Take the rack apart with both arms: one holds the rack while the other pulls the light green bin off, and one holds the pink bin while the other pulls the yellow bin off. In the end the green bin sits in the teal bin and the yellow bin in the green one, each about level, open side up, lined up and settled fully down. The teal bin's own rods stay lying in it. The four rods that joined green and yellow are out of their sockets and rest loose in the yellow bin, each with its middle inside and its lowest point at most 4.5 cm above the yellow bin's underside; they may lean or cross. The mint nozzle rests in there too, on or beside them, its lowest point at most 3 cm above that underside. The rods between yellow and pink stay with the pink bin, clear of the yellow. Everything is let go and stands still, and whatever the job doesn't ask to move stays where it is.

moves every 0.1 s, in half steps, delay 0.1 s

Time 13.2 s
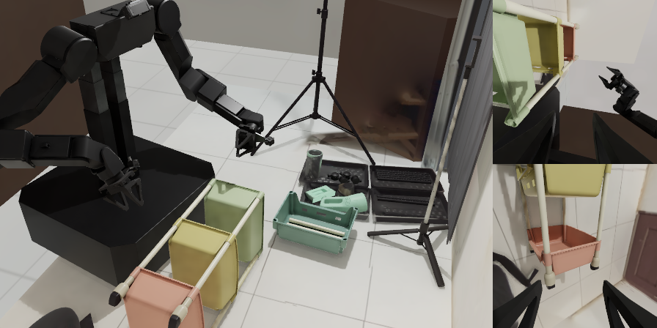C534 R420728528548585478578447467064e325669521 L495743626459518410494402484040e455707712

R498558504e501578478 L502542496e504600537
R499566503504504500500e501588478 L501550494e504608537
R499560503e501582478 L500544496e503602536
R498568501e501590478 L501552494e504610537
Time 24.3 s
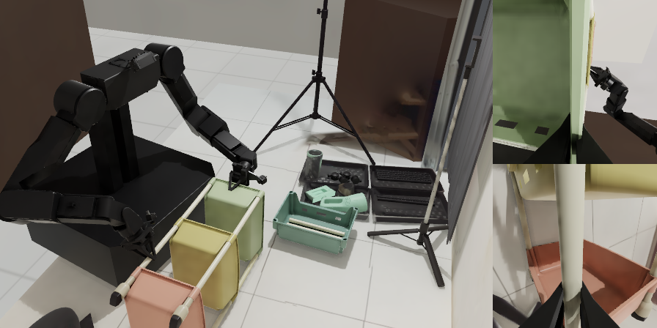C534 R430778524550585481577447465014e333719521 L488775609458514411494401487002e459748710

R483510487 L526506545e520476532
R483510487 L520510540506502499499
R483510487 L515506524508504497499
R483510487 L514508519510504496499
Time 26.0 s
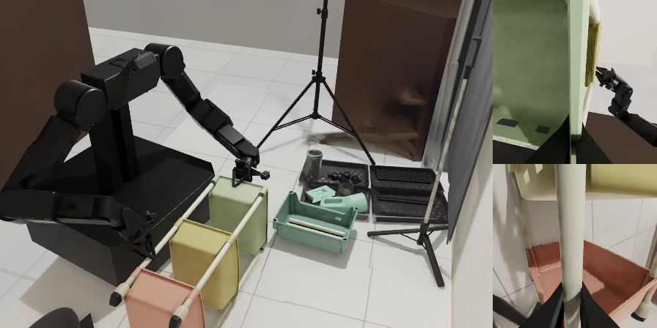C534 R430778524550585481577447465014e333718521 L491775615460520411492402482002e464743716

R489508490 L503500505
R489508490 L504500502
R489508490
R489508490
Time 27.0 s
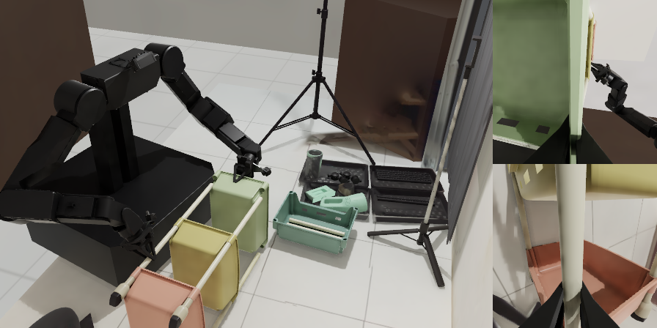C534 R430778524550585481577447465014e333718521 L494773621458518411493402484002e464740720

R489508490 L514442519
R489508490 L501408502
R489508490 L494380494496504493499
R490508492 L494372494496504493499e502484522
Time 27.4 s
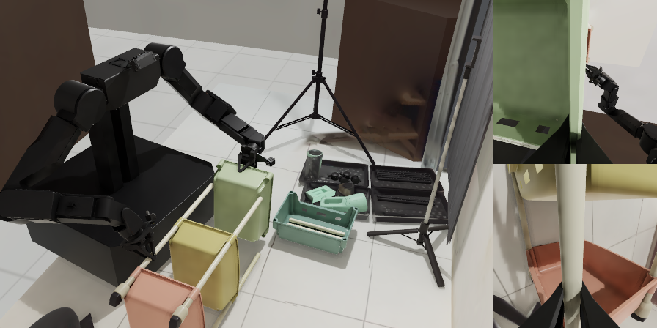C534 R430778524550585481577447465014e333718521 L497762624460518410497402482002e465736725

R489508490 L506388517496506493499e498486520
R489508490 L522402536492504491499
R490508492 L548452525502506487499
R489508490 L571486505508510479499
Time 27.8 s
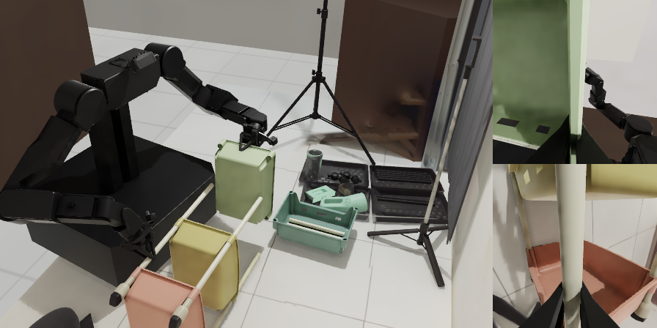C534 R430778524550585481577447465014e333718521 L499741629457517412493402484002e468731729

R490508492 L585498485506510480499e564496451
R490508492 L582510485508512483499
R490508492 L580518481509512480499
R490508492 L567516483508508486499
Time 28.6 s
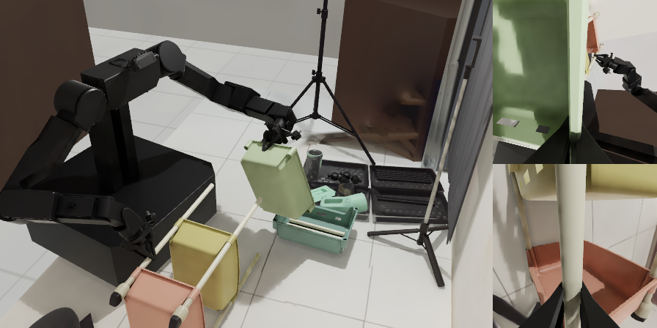C534 R430778524550585481577447465014e333718521 L521741625448543426456413481002e489721716

R490508492 L538532500514516473499e539464476
R490508492 L527534498512518474499e539460479
R490508492 L526540508517518473499
R490508492 L534540517517516471499
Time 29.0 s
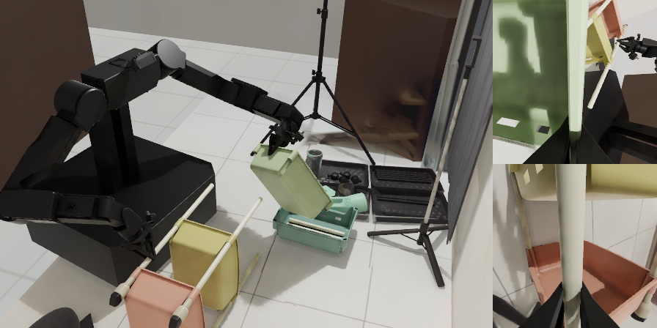C534 R430778524550585481577447465014e333718521 L526747625449559438435426483002e496715712

R490508492 L529542513515516472499
R490508492 L522544510514518473499e527466486
R490508492 L517548508512518474499e527462486
R490508492 L520552521517520471499
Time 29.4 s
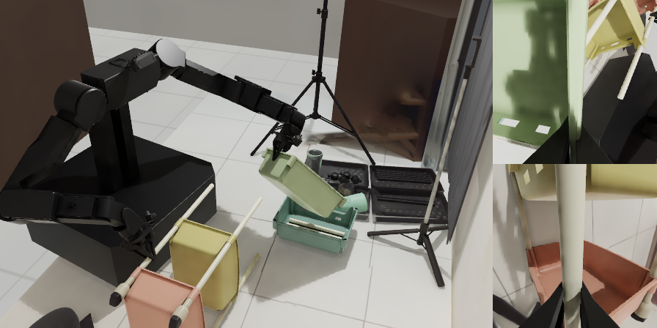C534 R430778524550585481577447465014e333718521 L529755627456575450418444488002e500711709

R490508492 L526554531514516470499
R490508492 L523556526513516471499
R490508492 L516556523514516473499e514480492
R490508492 L515562521514516473499e512482493
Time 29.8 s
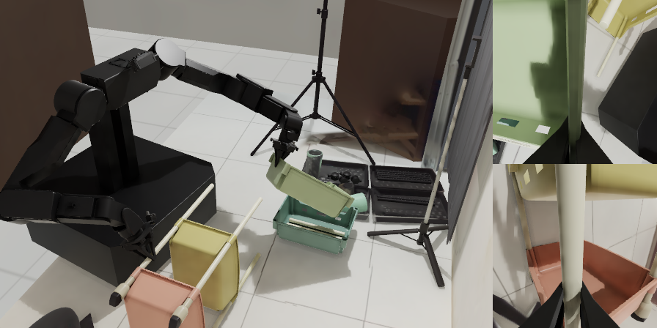C534 R430778524550585481577447465014e333718521 L532765631469587462406465497002e501708708

R490508492 L519562535517520471499
R490508492 L523556530513518471499
R490508492 L520564532514516473499
R490508492 L513568529513518476499
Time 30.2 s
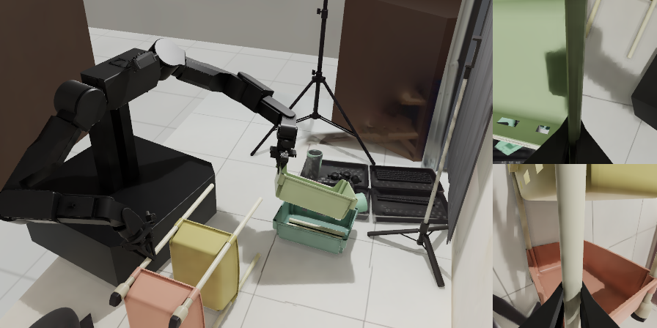C534 R430778524550585481577447465014e333718521 L536776637486596475401488509002e502707708

R490508492 L514570531515518474499
R490508492 L515568524512518474499
R490508492 L512564519511518477499
R490508492 L507554515510516482499
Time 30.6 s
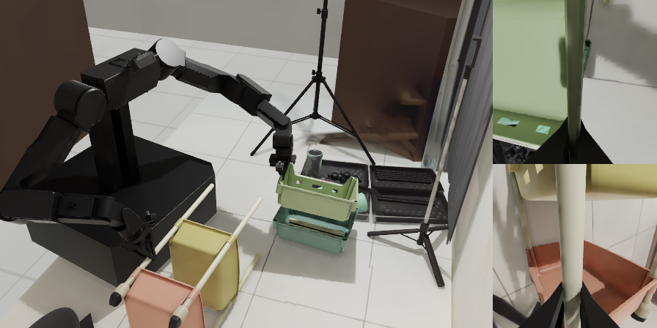C534 R430778524550585481577447465014e333718521 L541789644505599484403508522002e501710708

R490508492 L505544509508514486499
R490508492 L501528502504508491499
R490508492 L503524501505506492499
R490508492 L507524503505508490499
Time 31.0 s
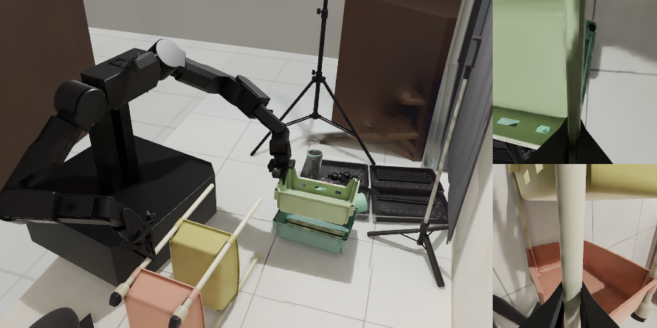C534 R430778524550585481577447465014e333718521 L542796647513598488406516530002e500711708

R490508492 L506524501504508491499
R490508492 L503522501503506493499
R490508492 L501522502504506495499
R490508492 L503522501506506494499
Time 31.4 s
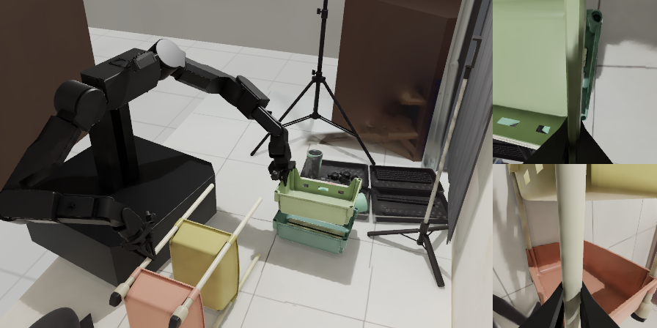C534 R430778524550585481577447465014e333718521 L544799648519598489409521534002e500712707

R490508492 L506522501505504492499
R490508492 L507522503503504493499
R490508492 L502516503
R490508492 L502512503
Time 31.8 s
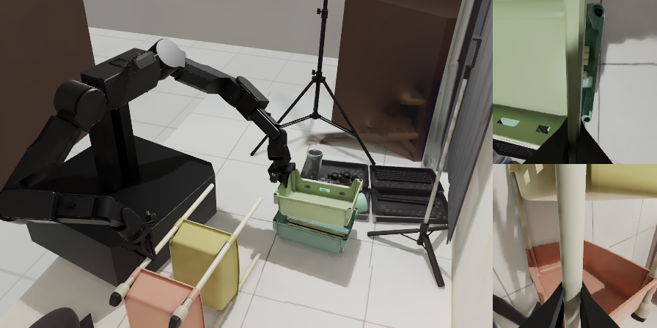C534 R430778524550585481577447465014e333718521 L545801648522597489411525538002e500712707

R490508492 L503508501
R490508492 L501510502
R490508492 L503510501
R490508492 L503508501
R490508492 L502508503
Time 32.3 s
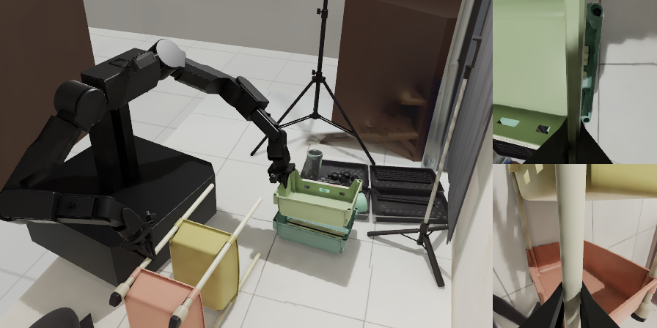C534 R430778524550585481577447465014e333718521 L544801648522597489411524538002e500712707

R490508492 L502506503
R490508492 L502504503
R490508492 L501504502
R490508492
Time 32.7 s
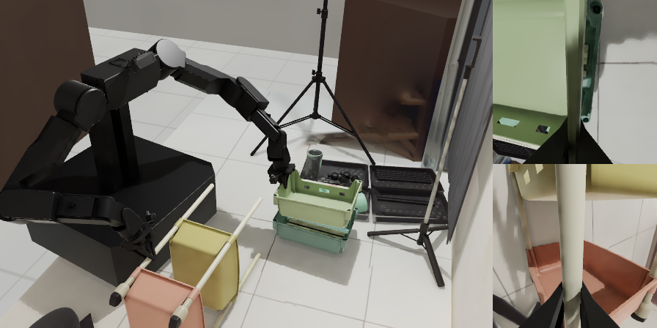C534 R430778524550585481577447465014e333718521 L544802649522597490411524538002e500713706

R490508492
R490508492
R490508492
R490508492 L501508502
R490508492 L501514502501500497499
R490508492 L498518504
R490508492 L494518501499500498499
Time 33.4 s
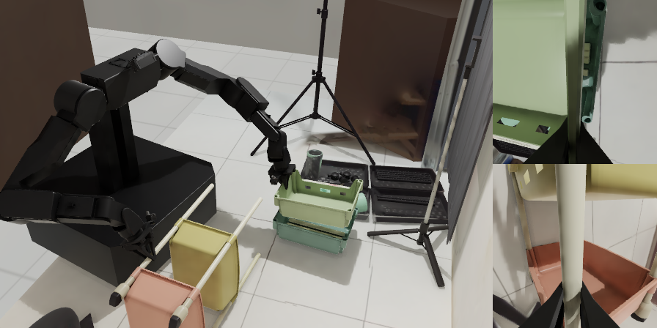C534 R430778524550585481577447465014e333718521 L545803649524597491411526538002e500713706

R490508492 L495520503
R490508492 L495518503499500498499
R490508492 L497518502
R490508492 L497518502499500498499
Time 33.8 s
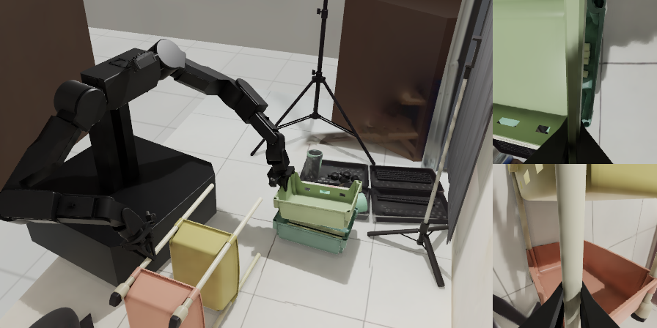C534 R430778524550585481577447465014e333718521 L545806649526596490412528538002e499715705

R490508492 L497518502
R490508492 L497518502501500497499
R490508492 L498518504
R490508492 L495520503499500498499
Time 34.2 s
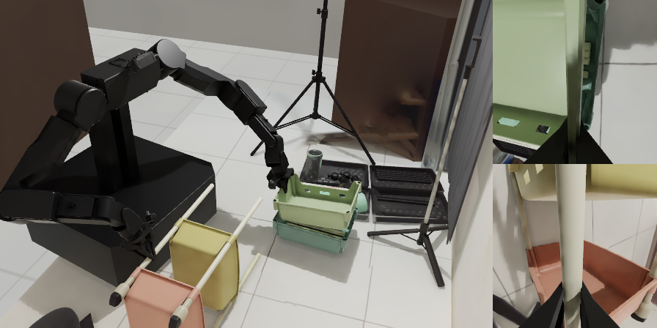C534 R430778524550585481577447465014e333718521 L545809650528595490412530538002e499716705

R490508492 L497520502
R490508492 L495518503500500500499
R490508492 L492512502501500502499
R490508492 L490506504503500505499
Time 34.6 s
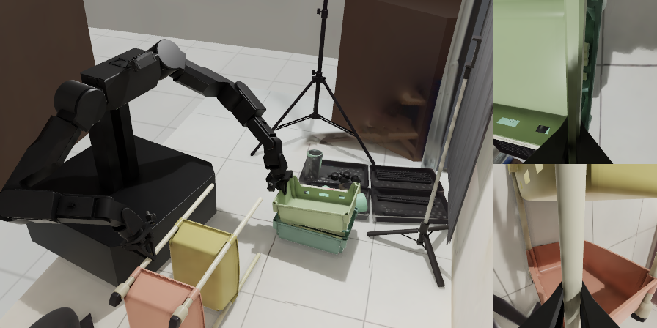C534 R430778524550585481577447465014e333718521 L544812650529595490413531538002e498717704

R490508492 L488504503504500510499
R490508492 L490504504504500510499
R490508492 L504502495502500508499
R490508492 L515502491502500508499
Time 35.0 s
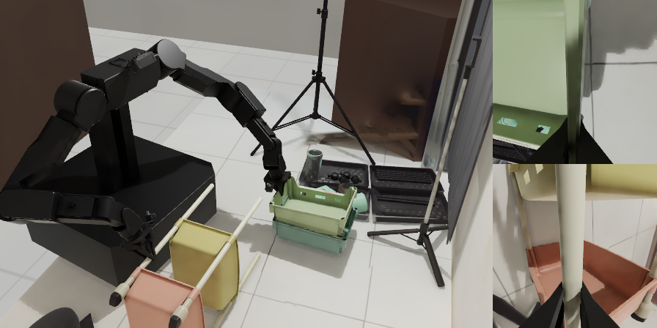C534 R430778524550585481577447465014e333718521 L541814652523597493411524540002e498718704

R490508492 L516506492
R490508492 L515508493501498502499
R490508492 L512510497
R490508492 L516508495501498502499
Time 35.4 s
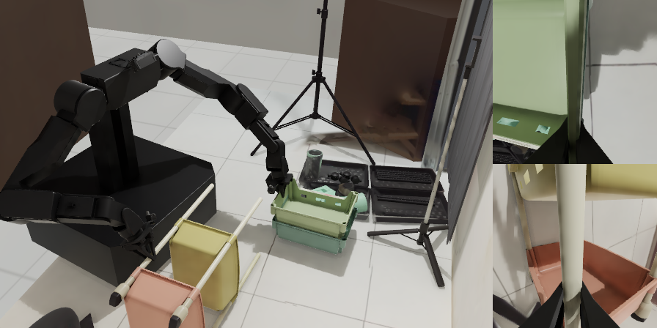C534 R430778524550585481577447465014e333718521 L542816651519598494410520540002e500718699

R490508492 L516502495
R490508492 L516502495500500500499
R490508492 L512506497
R490508492 L511510498501500502499
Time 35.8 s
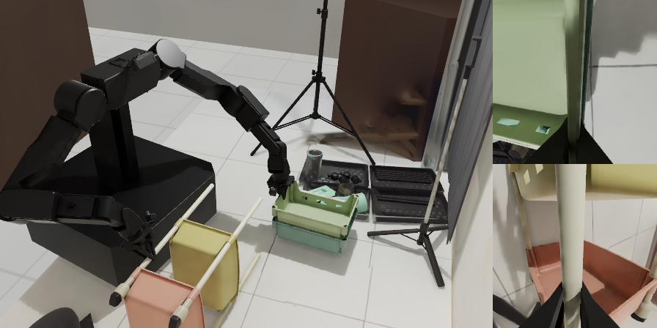C534 R430778524550585481577447465014e333718521 L544818650518598494410519540002e501718696

R490508492 L511510495
R490508492 L514506496
R490508492 L512506497
R490508492 L512508500
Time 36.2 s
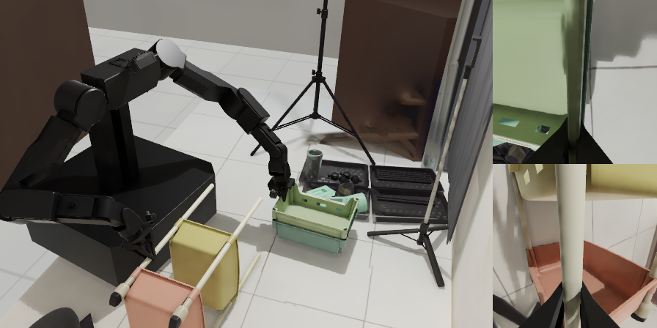C534 R430778524550585481577447465014e333718521 L544821650517598495410517540002e501719693

R490508492 L509510499
R490508492 L508510498
R490508492 L507510496
R490508492 L500500500
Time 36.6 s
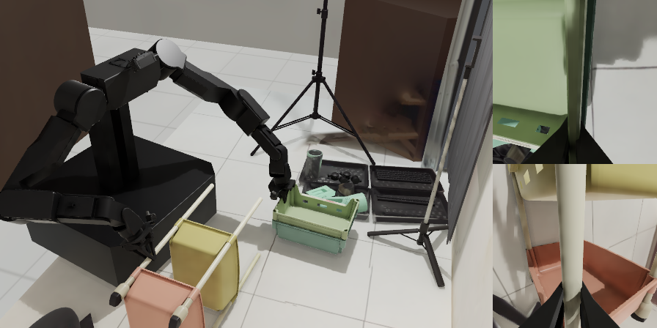C534 R430778524550585481577447465014e333718521 L545822650517598495410518540002e501720691

R490508492 L500500500
R490508492
R490508492
R490508492
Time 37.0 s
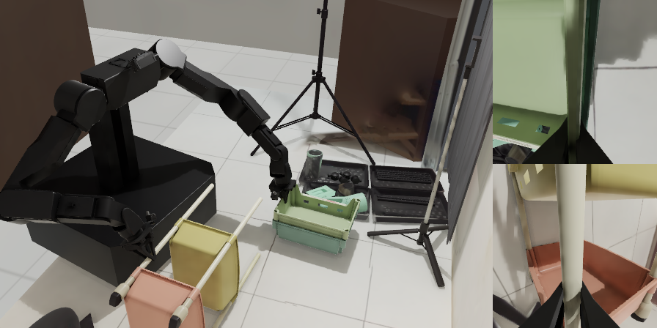C534 R430778524550585481577447465014e333718521 L545822650518598495410518540002e501720690

R490508492 L498496501498500501523
R490508492 L500492500500500500523
R490508492 L493464500500500500529
R490508492 L487436498497502499514
R490508492 L474410492490498506515
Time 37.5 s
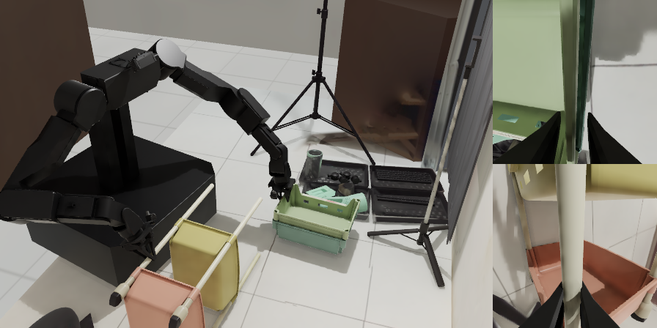C534 R430778524550585481577447465014e333718521 L545819651518598497410517539032e501718693

R490508492 L450404484487490517509
R490508492 L438424472485488521506
R490508492 L434442465482486525500
R490508492 L434454473485482528500
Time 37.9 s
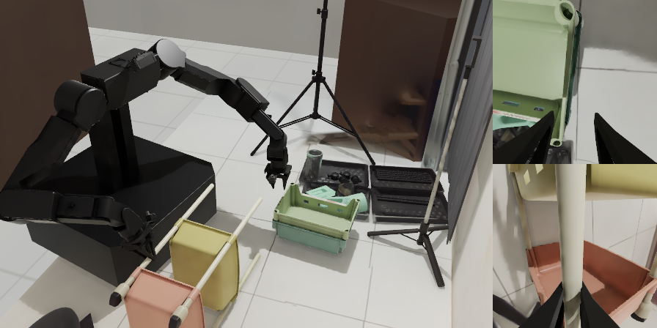C534 R430778524550585481577447465014e333718521 L536802648505599491404507528044e500713706

R490508492 L438454479486482527500
R490508492 L440454483488480526500
R490508492 L439454481488480526500e477510535
R490508492 L436454480488482526500e474510535
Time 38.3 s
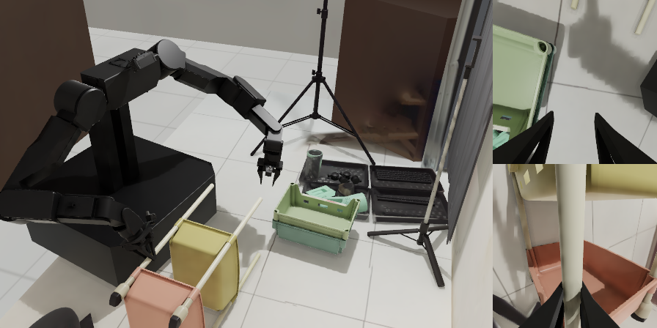C534 R430778524550585481577447465014e333718521 L523793644485597482402487512044e497714712

R490508492 L434452477483482527500
R490508492 L436450480485482526500
R490508492 L436450483488482526500
R490508492 L434452480486484527500
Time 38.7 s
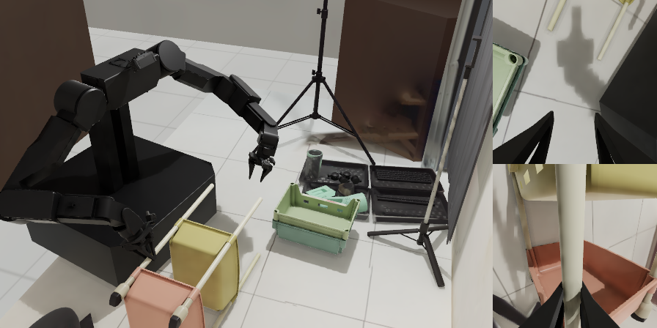C534 R430778524550585481577447465014e333718521 L511784639469590469406467497044e492715718

R490508492 L434452477485484526500
R490508492 L438454475487482524500
R490508492 L437454473486482527500
R490508492 L439458465486482527500
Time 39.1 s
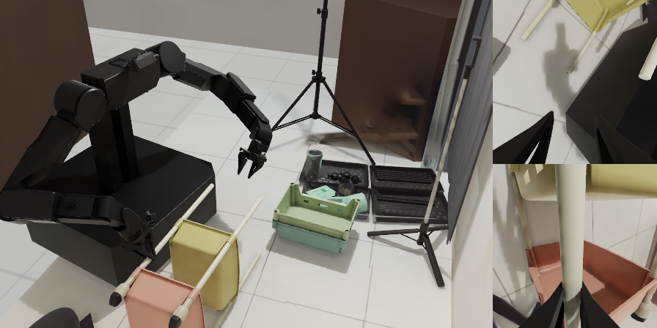C534 R430778524550585481577447465014e333718521 L499776634458579456416447486044e489715723

R490508492 L443462460486482527500
R490508492 L445462452483482527500
R490508492 L447466448483482527500
R490508492 L445470437483484529500
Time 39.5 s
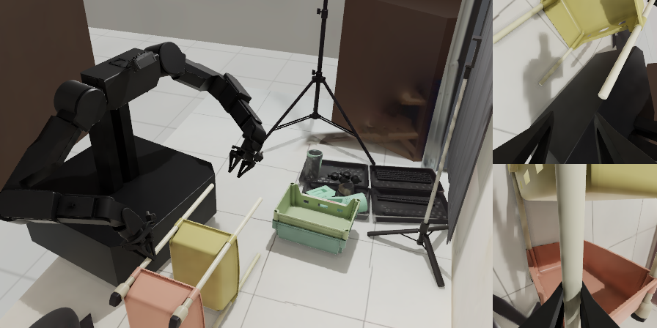C534 R430778524550585481577447465014e333718521 L490769626452566443431431478044e486717724

R490508492 L449474433485482528500
R490508492 L467480457489490516500
R490508492 L468482456489492516500
R490508492 L472484442488484522500
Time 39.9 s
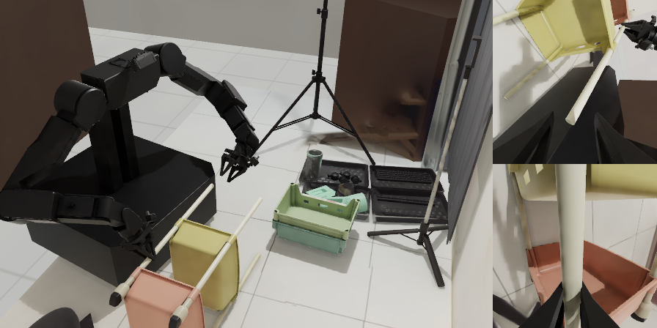C534 R430778524550585481577447465014e333718521 L483766616449553432447419476044e483724721

R490508492 L470486448487488517500
R490508492 L468488447488490519500
R490508492 L478488441489484523500
R490508492 L479490443488488519500e474550465
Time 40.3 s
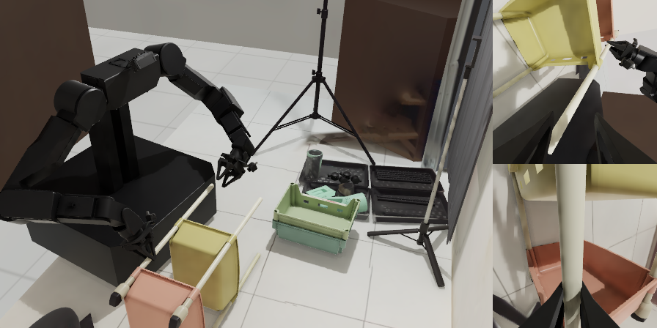C534 R430778524550585481577447465014e333718521 L479764605451542424461411476044e481731716

R490508492 L478496441489488521500e467554462
R490508492 L486500438490480525500
R490508492 L489502448491484520500
R490508492 L482506448493488519500
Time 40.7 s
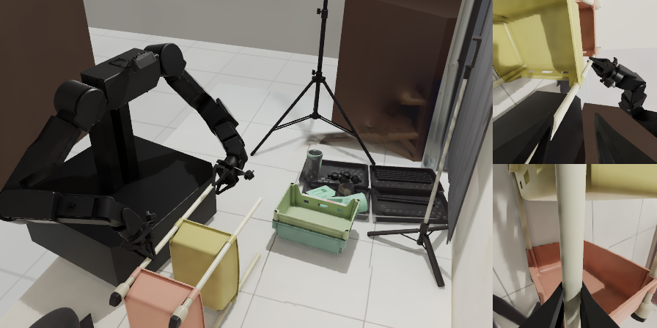C534 R430778524550585481577447465014e333718521 L474762593453529416476405480044e476740707

R490508492 L487512440494484520500
R490508492 L482514436493486519500
R490508492 L477524439495490515500
R490508492 L479536447499494510500
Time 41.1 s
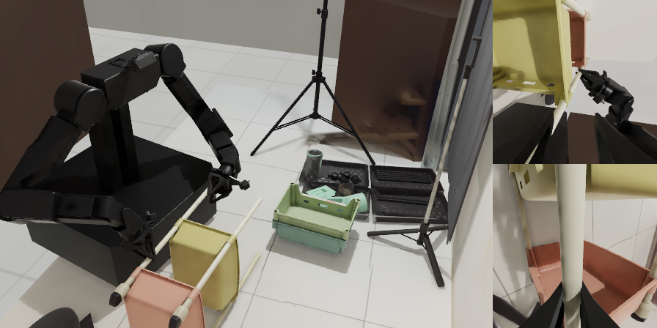C534 R430778524550585481577447465014e333718521 L471763580458519411488402484044e471747698

R490508492 L481538453501496509500
R490508492 L485526472
R490508492 L492522479e484516477
R490508492 L492524479e484514477
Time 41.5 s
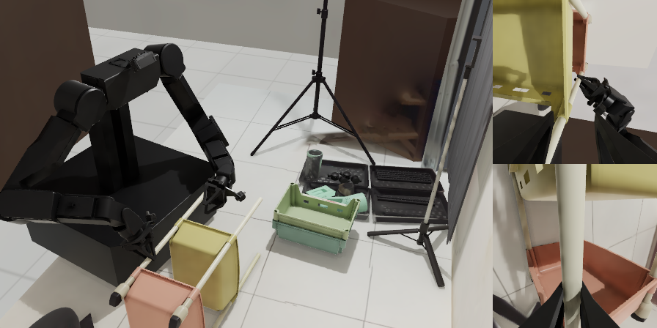C534 R430778524550585481577447465014e333718521 L468768573460517410493402484044e468751690

R490508492 L490520473
R490508492 L493520481
R490508492 L497520488
R490508492 L495518489
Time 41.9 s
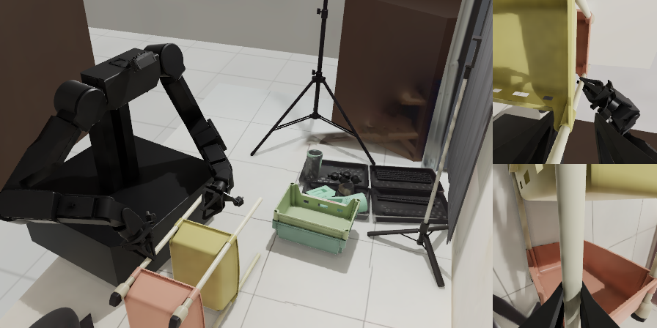C534 R430778524550585481577447465014e333718521 L466770569460517410494401484044e466752687

R490508492 L493514488
R490508492 L493514485
R490508492 L496514486
R490508492 L497510488
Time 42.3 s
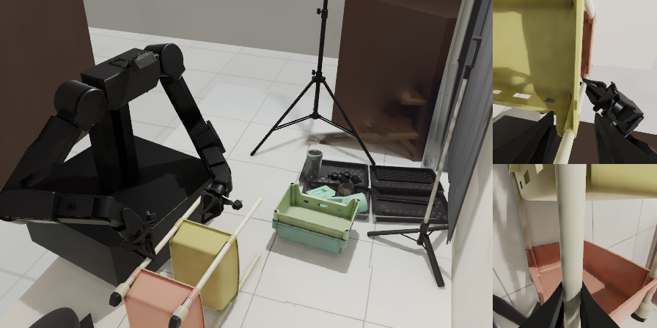C534 R430778524550585481577447465014e333718521 L465773567460517410494401484044e465753685

R490508492 L500504493
R490508492 L502502496
R490508492
R490508492
R490508492
R490508492
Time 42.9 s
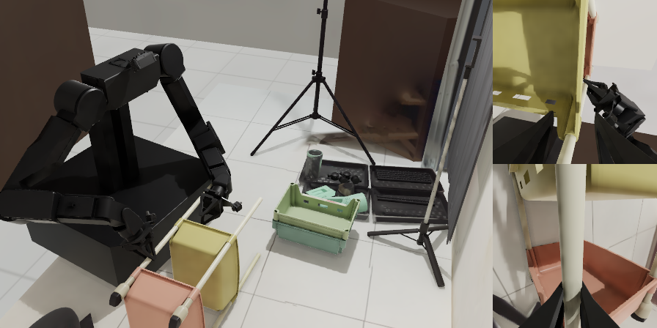C534 R430778524550585481577447465014e333718521 L465773566460517410494402484044e465753684

R490508492
R490508492
R490508492
R490508492
R490508492 Le525488503
R490508492 Le553474505
R490508492 L502506508e568462508
R490508492 L510512513e568458508
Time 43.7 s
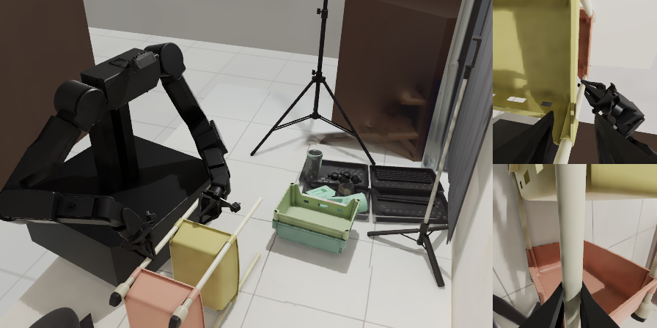C534 R430778524550585481577447465014e333718521 L464772564460516410493401485044e470751682

R490508492 L499510506e569456498
R490508492 L497506502e571450489
R490508492 L505504504e576442486
R490508492 L509510506e576438482
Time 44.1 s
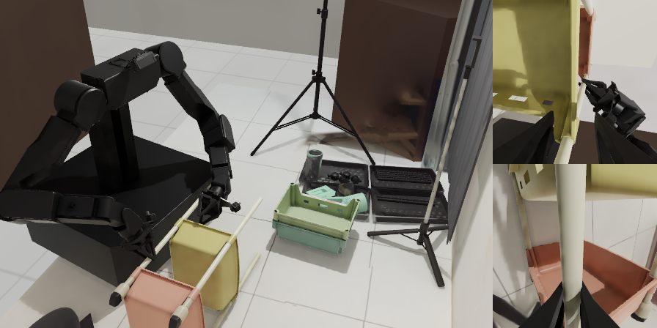C534 R430778524550585481577447465014e333718521 L463772564459516410493401485044e480744682

R490508492 L505514509e558452483
R490508492 L504512507
R490508492 L507504503
R490508492 L507502503
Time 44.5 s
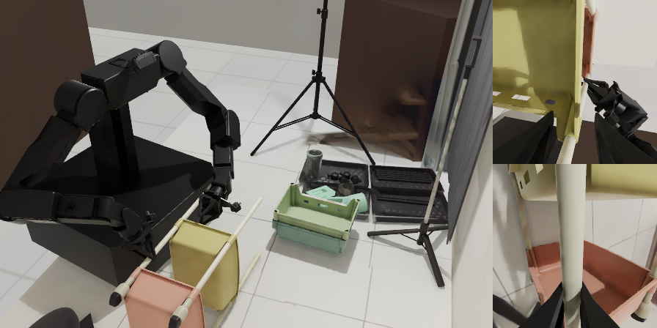C534 R430778524550585481577447465014e333718521 L463773565459518411493402484044e488738680

R490508492 L508500502
R490508492 L506500501
R490508492
R490508492
